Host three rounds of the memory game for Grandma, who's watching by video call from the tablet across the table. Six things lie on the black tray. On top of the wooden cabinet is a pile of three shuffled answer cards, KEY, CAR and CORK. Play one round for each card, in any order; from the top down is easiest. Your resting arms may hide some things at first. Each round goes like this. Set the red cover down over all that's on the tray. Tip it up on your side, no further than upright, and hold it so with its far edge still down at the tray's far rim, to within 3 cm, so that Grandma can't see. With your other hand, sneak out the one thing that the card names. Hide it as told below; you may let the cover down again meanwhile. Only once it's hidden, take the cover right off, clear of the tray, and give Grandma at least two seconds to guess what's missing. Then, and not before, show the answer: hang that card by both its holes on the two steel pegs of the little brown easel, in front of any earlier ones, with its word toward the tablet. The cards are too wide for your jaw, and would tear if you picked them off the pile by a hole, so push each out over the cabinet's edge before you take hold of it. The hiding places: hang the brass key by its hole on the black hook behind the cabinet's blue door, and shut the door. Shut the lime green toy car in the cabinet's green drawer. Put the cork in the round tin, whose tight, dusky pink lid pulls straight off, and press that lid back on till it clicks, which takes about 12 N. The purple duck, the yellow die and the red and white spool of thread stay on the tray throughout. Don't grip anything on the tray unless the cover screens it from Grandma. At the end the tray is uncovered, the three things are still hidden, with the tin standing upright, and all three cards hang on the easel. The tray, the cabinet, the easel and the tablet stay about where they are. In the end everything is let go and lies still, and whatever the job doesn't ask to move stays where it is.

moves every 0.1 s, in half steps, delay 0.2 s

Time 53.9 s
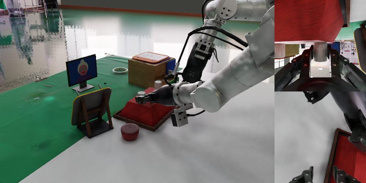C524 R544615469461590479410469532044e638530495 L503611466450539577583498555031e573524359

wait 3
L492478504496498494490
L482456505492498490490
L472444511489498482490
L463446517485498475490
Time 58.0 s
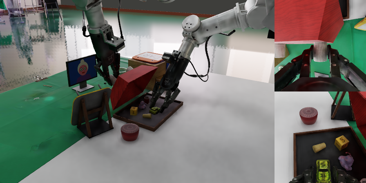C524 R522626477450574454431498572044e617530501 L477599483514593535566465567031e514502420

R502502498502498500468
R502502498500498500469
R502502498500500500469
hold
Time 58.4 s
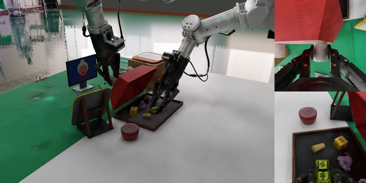C524 R521626478450574455431497572033e618530501 L477599483514593535566465567031e514502420

R510476504
R518450511
R521444527502510500490
R521452535502522498490
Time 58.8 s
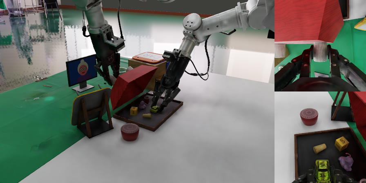C524 R523622478451574455431498572033e622530501 L477599483514593535566465567031e514502420

R526456543500540496490
R528454553500554494490
R526456563500560494490
R519456571500564492490
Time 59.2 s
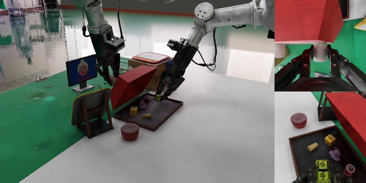C524 R528613487443577471455501589033e634530497 L477599483514593535566465567031e514502420

R511460582500568492490
R505462586500566494490
R506472600500566494490
R508480610500568492490
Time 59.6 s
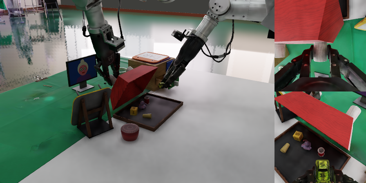C524 R531606505442582500503501600033e639531486 L477599483514593535566465567031e514502420

R510490610500568490490e445512478
R506492606500566492490e438510498
R509498584502552494490
R508500560500542494490
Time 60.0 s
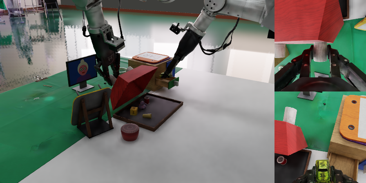C524 R535605529457586528552498586033e631533478 L477599483514593535566465567031e514502420

R505502532498522496490e475502513
R492496510e499500520
R500498504
hold
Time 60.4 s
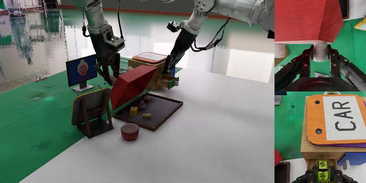C524 R536605536465587535567497575033e623534478 L477599483514593535566465567031e514502420

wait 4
R498518498
R500538496
R506548492498502500490e521498519
R506546492e521498527
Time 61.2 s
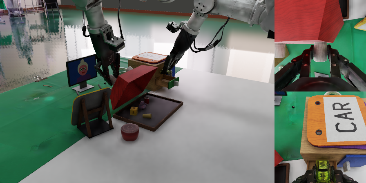C524 R535608537464586535566497575033e625534479 L477599483514593535566465567031e514502420

R504536498
R502528496
R502516498
R502506500e506498512
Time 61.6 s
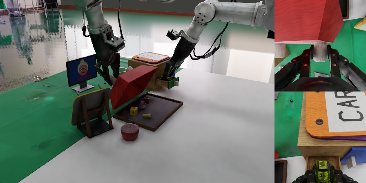C524 R535615536464587535567498574033e627533482 L477599483514593535566465567031e514502420

R502502500500502500514e505498514
R502502500500500500512
R500500500500500500510
hold
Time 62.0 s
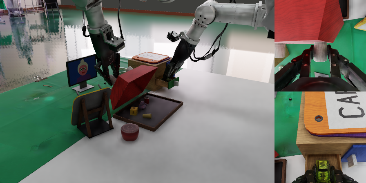C524 R536616536464587535567498574041e628533483 L477599483514593535566465567031e514502420

hold
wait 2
R500476500
R498452500
R502450496502498500491
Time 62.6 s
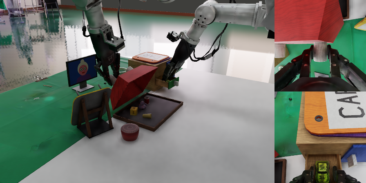C524 R536615535465587535568498574043e628533483 L477599483514593535566465567031e514502420

R510462490502498500491
R535480473500498500494e544494504
R550492460e564490494
R558514454
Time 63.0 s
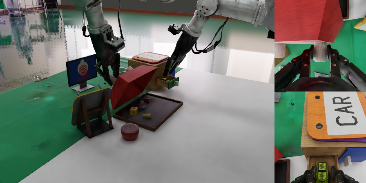C524 R538606534464586535568498574035e631533482 L477599483514593535566465567031e514502420

R552524456500496498500
R539536471
R525542483
R508540496502500500500
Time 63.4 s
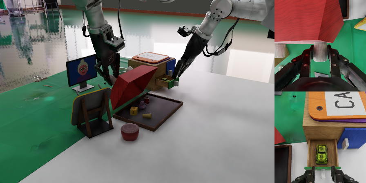C524 R547610526464587535566498575035e641531480 L477599483514593535566465567031e514502420

R496536502
R473522515e477506525
R457506530e462510541
R444496546
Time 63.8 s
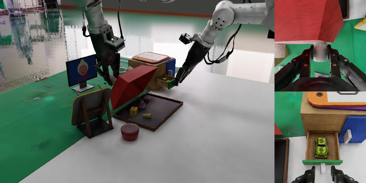C524 R547617526464587535566497575035e640531480 L477599483514593535566465567031e514502420

R442498550
R446498546
R457498538
R471500525
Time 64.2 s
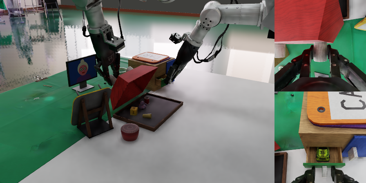C524 R536617535464586535566497575035e631533487 L477599483514593535566465567031e514502420

R479502517
R488502508
R494498502
R506488490
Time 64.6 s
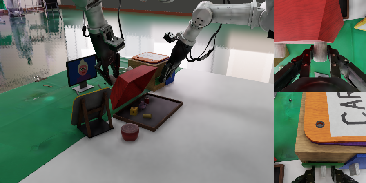C524 R532617539464586535566497575035e627533490 L477599483514593535566465567031e514502420

R517478483
R525478481e528498499
R525476485e528496501
R514486489
